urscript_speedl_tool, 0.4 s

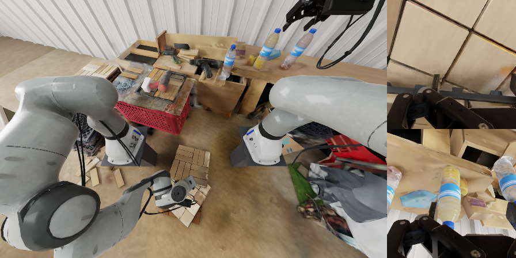R 438 206 609, -1 89 46, -100 0 -1, 88. L -61 925 36, 2 99 17, -98 -1 20, 88. Camera 987, 0 88 48, 100 0 0

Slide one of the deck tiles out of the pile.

speedl(in_tool([0.000, 0.000, 0.000, 0.00, 0.00, 0.00]), a=5) # right
rq_move(0) # right
speedl(in_tool([-0.049, 0.001, 0.009, 0.02, -0.01, 0.03]), a=5) # left
rq_move(0) # left
